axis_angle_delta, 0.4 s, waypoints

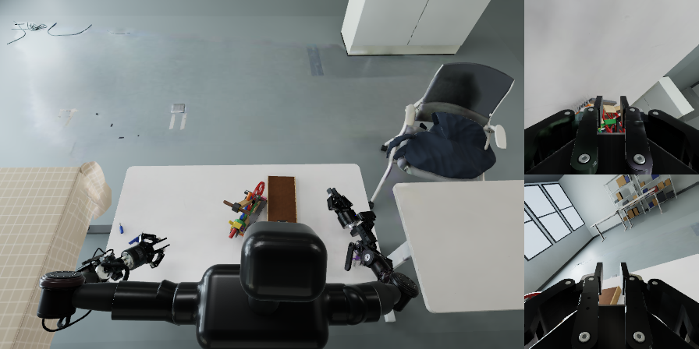R 496 -297 170, 93 37 0, 32 -80 -50, 24. L 262 378 145, 61 -49 -63, 79 45 42, 24. Camera -134 13 1267, 54 -1 -84, 1 -100 2

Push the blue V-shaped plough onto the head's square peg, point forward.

right position: 0.0 0.0 0.0; rotation: 0.02 0.91 0.41 0.4; gripper: 2.3
left position: -0.1 6.0 -2.0; rotation: -0.35 0.01 0.94 30.2; gripper: 2.4
